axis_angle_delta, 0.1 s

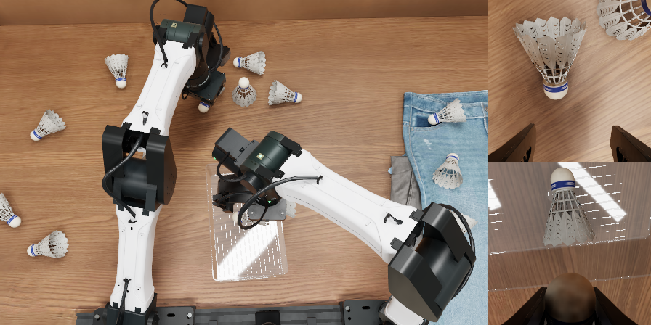R 222 -3 133, 1 -3 -100, 100 -6 1, 27. L 487 123 95, 9 -8 -99, -48 -88 3, 49. Camera 18 42 939, 34 0 -94, -3 -100 -1

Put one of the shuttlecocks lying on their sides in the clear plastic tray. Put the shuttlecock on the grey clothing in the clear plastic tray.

right position: -5.1 3.8 -3.8; rotation: 0.17 0.21 0.96 6.5; gripper: 2.4
left position: 0.4 0.8 0.2; rotation: 0.54 -0.32 0.78 1.8; gripper: 4.9
